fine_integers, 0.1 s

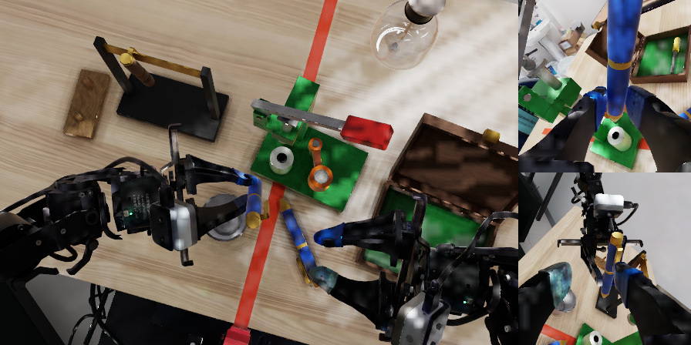R 190 -66 260, -7 99 -10, 78 12 61, 34. L 250 19 187, 39 -91 -15, -82 -27 -51, 16. Camera 135 -21 818, 21 6 -98, 27 -96 0
18998,-6601,25997,-7887,-17884,-15588,3416,25012,1862,18707,14011,-15892,17354,1573

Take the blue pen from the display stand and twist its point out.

19009,-6606,26007,-7884,-17888,-15590,3498,24304,-196,19718,12324,-17247,16714,0
